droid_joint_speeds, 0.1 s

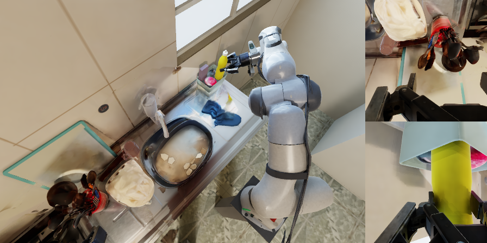R joints -34 56 -29 -71 85 87 -126, 615 -661 196, 64 63 -44, -71 71 0, 51. L joints 4 -63 7 -159 2 126 9, 351 294 442, 49 -1 -87, 2 100 0, 88. Camera 221 41 1007, 32 -31 -90, -69 -72 0

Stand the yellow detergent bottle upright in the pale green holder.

[0.00, 0.00, 0.00, 0.00, 0.00, 0.00, 0.00, 0.11, 0.00, 0.00, 0.00, 0.00, 0.00, 0.00, 0.00, 0.00]
